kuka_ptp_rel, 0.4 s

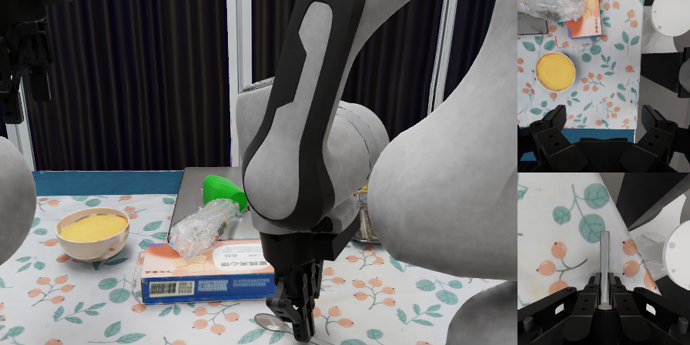R joints -7 4 35 -165 -23 159 124, 257 -98 23, -8 -15 -98, -89 46 0, 8. L joints 0 -40 -1 -153 0 112 46, 328 251 303, -2 0 -100, -100 1 2, 85. Camera -375 -49 534, 91 1 -41, 2 -100 0

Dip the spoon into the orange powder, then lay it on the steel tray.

R: PTP_REL {A1 1.29, A2 -10.86, A3 4.96, A4 -0.42, A5 23.33, A6 -7.70, A7 -15.95}
R: GRIP(0.1)
